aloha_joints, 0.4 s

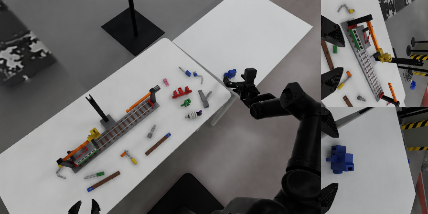R joints 125 -106 -50 -72 -130 -43 -8, 403 -738 49, 69 -53 -49, -61 -79 1, 84. L joints -42 104 -70 -142 81 10 8, 394 227 270, 67 -49 -56, -59 -81 1, 38. Camera 242 6 1053, 28 -27 -92, -69 -72 0
[-0.732, 1.810, -1.230, -2.485, 1.417, 0.171, 0.139, 0.45, 2.183, -1.854, -0.874, -1.251, -2.266, -0.747, -0.132, 1.00]

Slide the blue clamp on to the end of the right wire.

[-0.732, 1.810, -1.230, -2.485, 1.417, 0.171, 0.139, 0.45, 2.217, -1.899, -0.886, -1.181, -2.320, -0.745, -0.090, 1.00]
